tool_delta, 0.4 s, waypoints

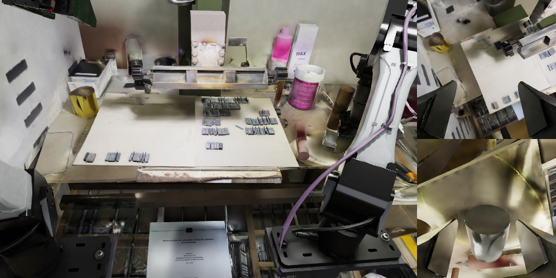R 422 524 683, 12 99 -6, -40 -1 -92, 83. L -234 154 536, 32 50 80, 93 0 -37, 87. Camera 544, 3 61 79, 100 -5 0

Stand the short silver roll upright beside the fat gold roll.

R501500505501500501460 L500500500
